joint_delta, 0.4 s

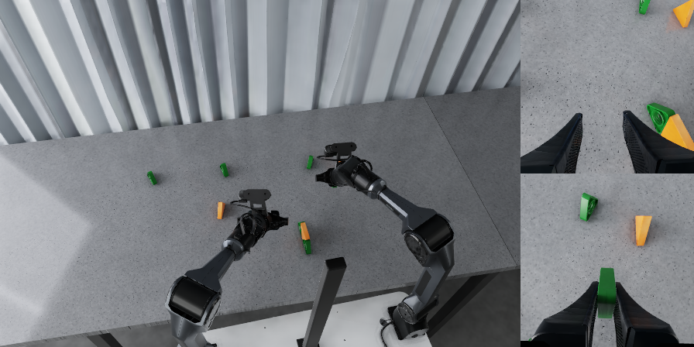R joints 23 99 -79 -19 51 36, 413 -185 119, 52 -4 -85, -10 -99 -1, 13. L joints -39 92 -57 16 21 -39, 335 46 95, 59 -32 -74, -31 -94 16, 39. Camera -319 202 1206, 59 -12 -80, -21 -98 0

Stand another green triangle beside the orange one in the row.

R591442586459512595487 L567478595522321546501
